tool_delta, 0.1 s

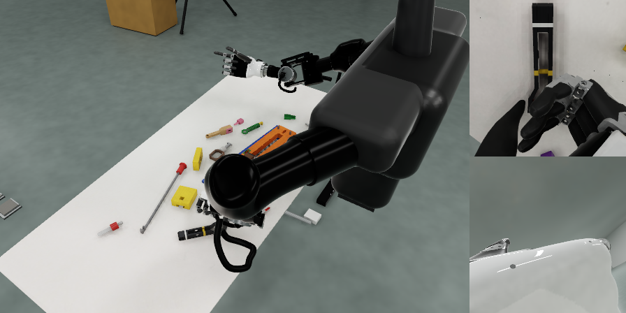R -51 572 1245, -74 -67 -5, -49 47 74, 96, tips -34 81 226, -22 195 195, -40 120 158, -60 125 150, -80 130 142. L -51 825 669, 0 100 0, -25 0 97, 58, tips 36 106 226, 29 180 206, 41 123 159, 61 128 151, 82 134 144. Camera 841, 0 65 76, 100 0 0

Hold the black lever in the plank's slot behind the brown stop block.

L499499505500500500499t500500500
